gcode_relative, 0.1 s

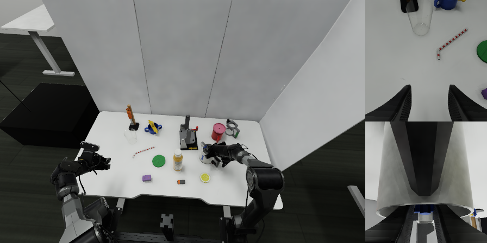R 379 -184 95, 47 43 -77, -68 74 0, 19. L 206 329 217, 63 -14 -77, -19 -98 2, 37. Camera -116 -43 938, 63 3 -77, 8 -100 3

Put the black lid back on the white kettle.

T1 G91 G1 X-4.5 Y-4.1 Z6.8 A0.0 B0.0 C0.0 S19.1
T2 G91 G1 X0.0 Y0.0 Z0.0 A0.0 B0.0 C0.0 S37.5
